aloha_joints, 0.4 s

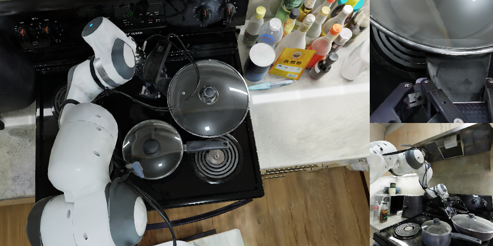R joints 1 42 -16 -81 -19 109 -60, 639 -232 64, -29 -43 -86, -84 54 1, 51. Camera 249 -195 1044, 25 -7 -96, -27 -96 0
[0.023, 0.736, -0.278, -1.408, -0.327, 1.905, -1.042, 0.59]

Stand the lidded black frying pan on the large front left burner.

[0.081, 0.505, -0.310, -1.604, -0.495, 1.916, -1.137, 0.18]
